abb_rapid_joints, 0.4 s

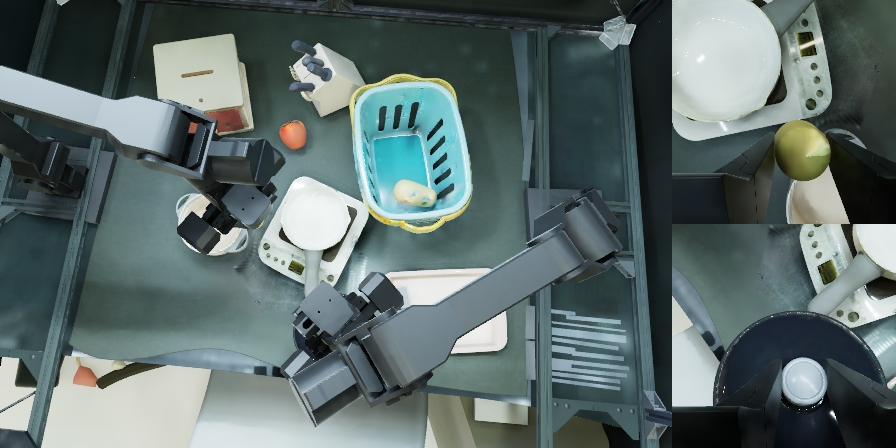R joints 32 126 121 -72 21 73, -222 -45 153, 18 38 -91, 77 -62 -11, 21. L joints -2 98 77 -50 8 27, -59 93 127, -17 -30 -94, -84 54 -2, 27. Camera -237 -57 859, 23 2 -97, 9 -100 0
T_ROB_R: MoveAbsJ [31.5,126.3,120.8,-71.5,21.5,72.7], vmax, fine, tool0;
T_ROB_R: g_MoveTo 20.9;
T_ROB_L: MoveAbsJ [-2.1,97.9,76.8,-50.4,8.4,26.6], vmax, fine, tool0;
T_ROB_L: g_MoveTo 26.8;

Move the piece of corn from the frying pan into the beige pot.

T_ROB_R: g_MoveTo 10.4;
T_ROB_L: MoveAbsJ [-4.1,81.9,56.7,-47.5,7.4,24.3], vmax, fine, tool0;
T_ROB_L: g_MoveTo 19.7;
